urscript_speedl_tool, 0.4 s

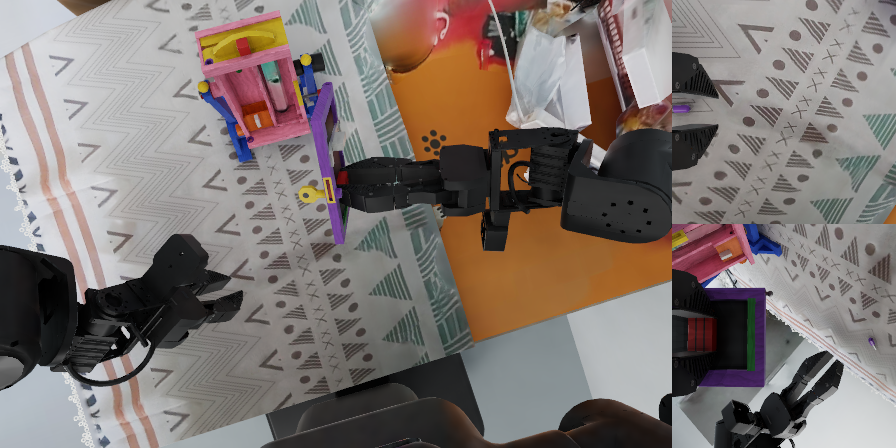R 22 590 49, -97 22 -3, -15 -74 -66, 32. L -167 703 -111, 30 95 2, 68 -20 -70, 25. Camera 808, 1 100 -1, 100 -1 0

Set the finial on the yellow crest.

speedl(in_tool([0.000, 0.000, 0.000, 0.00, 0.00, 0.00]), a=5) # right
rq_move(255) # right
speedl(in_tool([-0.056, 0.010, 0.031, 0.27, -0.13, -0.04]), a=5) # left
rq_move(183) # left
